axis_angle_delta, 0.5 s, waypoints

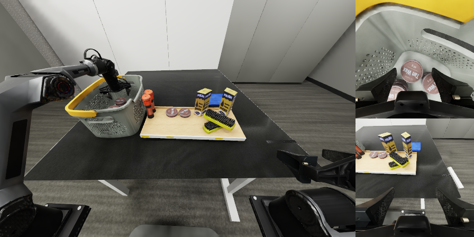R 90 -338 202, 78 -3 -63, -2 -100 1, 106. L 579 328 97, 39 20 -90, 43 -90 -1, 90. Camera -22 -24 439, 73 -2 -68, -4 -100 -1

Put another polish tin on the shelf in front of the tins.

right position: 0.0 0.0 0.0
left position: -0.1 1.0 -1.1; rotation: 0.19 0.04 0.98 0.6; gripper: 9.1
